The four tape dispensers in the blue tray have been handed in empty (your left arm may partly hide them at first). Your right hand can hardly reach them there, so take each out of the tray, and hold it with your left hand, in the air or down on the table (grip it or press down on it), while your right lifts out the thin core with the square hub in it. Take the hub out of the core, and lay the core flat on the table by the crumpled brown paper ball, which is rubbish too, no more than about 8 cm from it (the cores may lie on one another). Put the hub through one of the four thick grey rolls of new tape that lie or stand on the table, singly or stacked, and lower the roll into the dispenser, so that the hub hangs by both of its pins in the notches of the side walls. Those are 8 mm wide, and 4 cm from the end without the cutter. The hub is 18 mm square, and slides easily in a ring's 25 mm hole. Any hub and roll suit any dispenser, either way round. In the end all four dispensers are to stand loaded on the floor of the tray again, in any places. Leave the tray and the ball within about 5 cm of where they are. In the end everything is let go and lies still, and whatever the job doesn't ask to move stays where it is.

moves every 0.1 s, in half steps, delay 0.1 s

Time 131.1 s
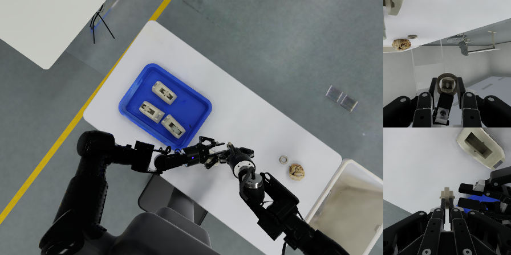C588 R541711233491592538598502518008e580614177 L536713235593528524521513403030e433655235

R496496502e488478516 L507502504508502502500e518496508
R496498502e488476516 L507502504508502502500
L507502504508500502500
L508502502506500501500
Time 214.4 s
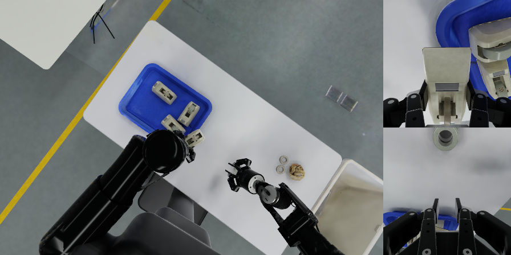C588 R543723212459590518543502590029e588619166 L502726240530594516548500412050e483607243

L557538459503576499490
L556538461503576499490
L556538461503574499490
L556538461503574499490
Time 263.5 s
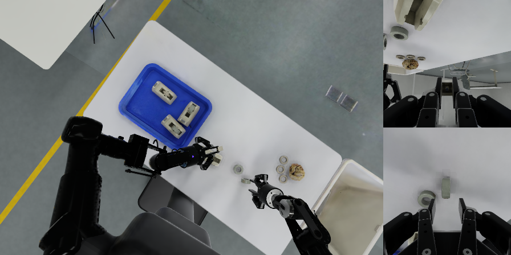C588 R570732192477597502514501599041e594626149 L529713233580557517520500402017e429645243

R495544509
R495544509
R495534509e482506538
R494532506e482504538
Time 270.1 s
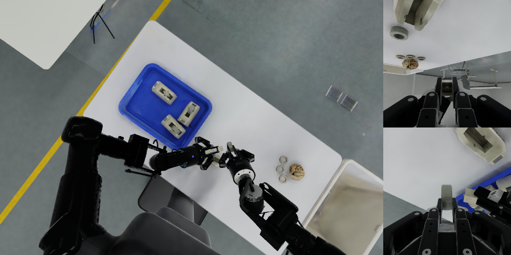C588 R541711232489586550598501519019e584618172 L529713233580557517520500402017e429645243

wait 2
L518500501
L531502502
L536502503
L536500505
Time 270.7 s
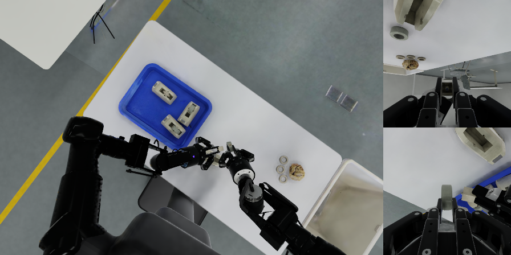C588 R540711232489586550598501520019e584618172 L530713233580557517520500402017e429645243

L535500504
L530496504500500496500
L527494505502500492500e507516488
L521490503503500483500e497518482
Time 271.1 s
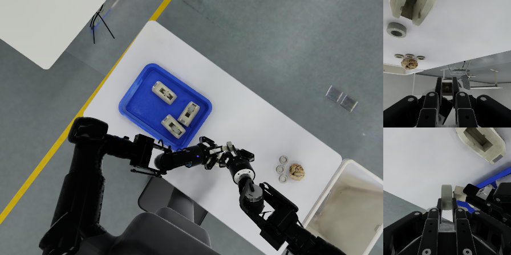C588 R541711232489586550598501520019e584618172 L534714234580557517520500402017e432647243

L519486504504500477500
L513492501506500466500
L513496501508500458500
L513498501509500454500
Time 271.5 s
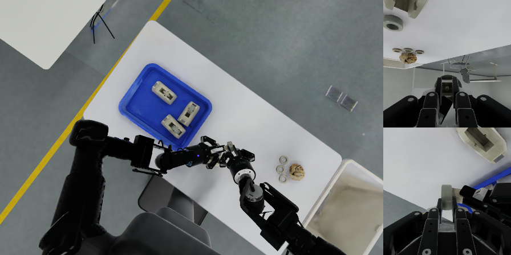C588 R541711232489586551598501519019e584618172 L536713234584550518521500402017e432649241

R497502498 L514500499510500452500
R495502497 L515502498508502463500
R492502498 L518504497505502473500
R490500497 L515502498504502481500
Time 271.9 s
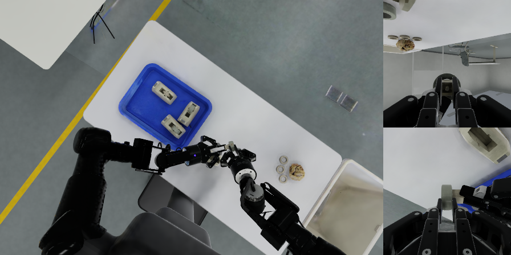C588 R543711233491586551598500518019e584618172 L537713235592534520521500402017e432653236

R488500497 L513500498503502488500
R486498496 L509498496502502492500
R485498498 L507498497
R483498497 L507498497
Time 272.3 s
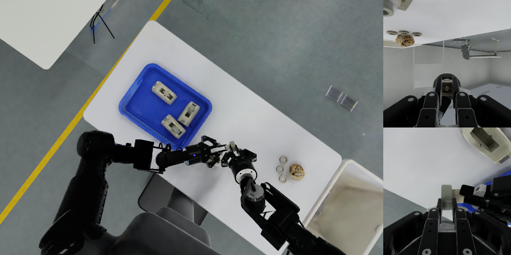C588 R543712232491586551598499518019e584618172 L538714235593530520521501402017e433655235

R483498497 L507498497
R483498497 L507496497
R483498497 L507496497
R483498497 L504496498
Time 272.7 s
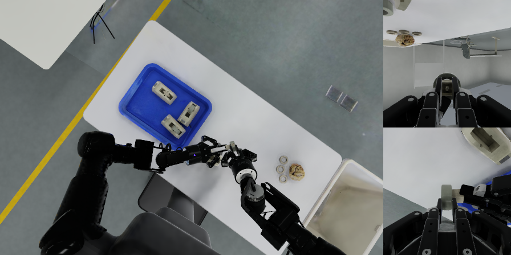C588 R543712232492586551598499518019e584618172 L538714235594529520520501402017e433655234

R483498497 L504496498
R483498497 L504496498
R483498497 L504496498
R483498497 L504496498
R483498497 L504496498
R483498497 L496496495
R483498497 L485498494
R483498497 L477498491498500503500
R485498498 L468498491498500508500
R488498500 L475498492498500508500
L469502493496500519500
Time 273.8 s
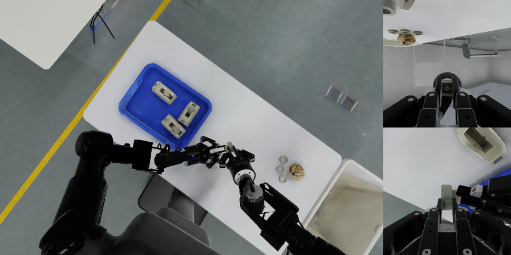C588 R541711232489586550598501520019e584618172 L536713234593530519520500402017e432655235

R502500504 L472502493495500525500
R503500502 L472500493493500531500
R505500503 L473500495493500535500
R506500501 L473500495493500540500
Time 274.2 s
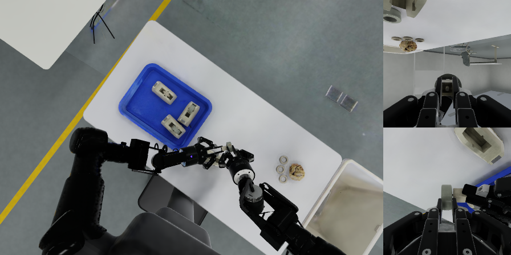C588 R540711232488586550598502520019e584618172 L533713234591538519520500402017e429652237

R506500501 L471500494492500542500
R504500500 L475500495493500535500
L481498496495500527500
L488496497497500517500
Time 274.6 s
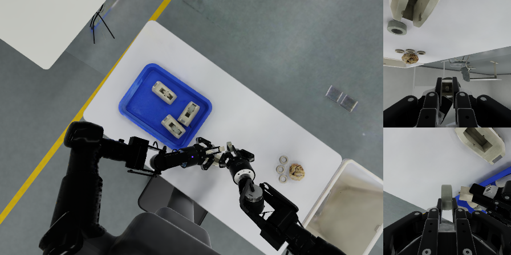C588 R541711232489586550598501520019e584618172 L530714233583553517520500402017e428648241

L491496499498500511500
L496498500499500506500
hold
hold
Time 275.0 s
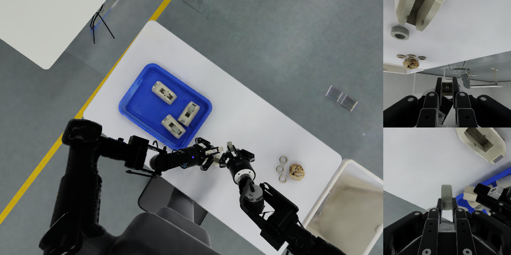C588 R541711232489586550598501520019e584618172 L529714233581556517520500402017e428647242

hold
hold
hold
hold
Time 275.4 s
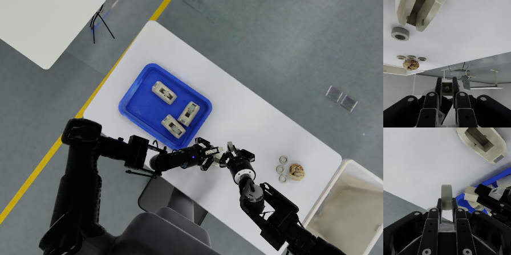C588 R541711232489586550598501519019e584618172 L529713233580557517520500402017e428646242

hold
L518494506501500503490
L531490511499500506490
L533490510499500506490
L533492508499500506490
L529496506
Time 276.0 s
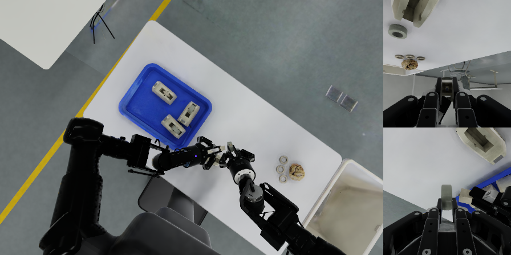C588 R541711232489586550598501520019e584618172 L532713234579558517521500402017e430646243

L527496505499500502490
L525496505501500498490
L520492502502500489490e500514488
L516488500503500483490e490518482
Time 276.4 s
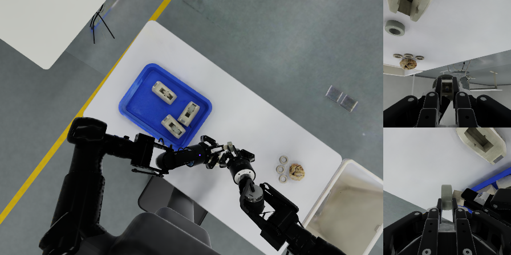C588 R541711232489586550598501520019e584618172 L535712235579559517521500402017e432647243

L514490499506500471490
L513494501507500460490
L513496501510500452490
L513498501511500446490
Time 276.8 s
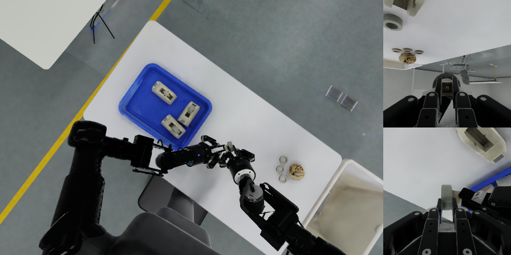C588 R541711232489585551598501519019e584618172 L536712235584551518521500402017e431649240

L512500500512500444490
R495502497 L511500497513502443490e524552444
R496502495 L513502498509502461490e524536463
R498502496 L514502497505502480490
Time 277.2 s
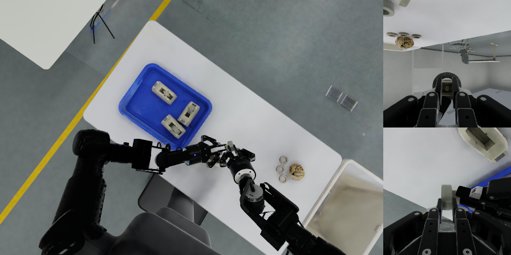C588 R541711233489585551598501519019e584618172 L537712236593532520521500402017e431654235

R498502496 L511502497502502489490
L508500498
L505500499
L504498500
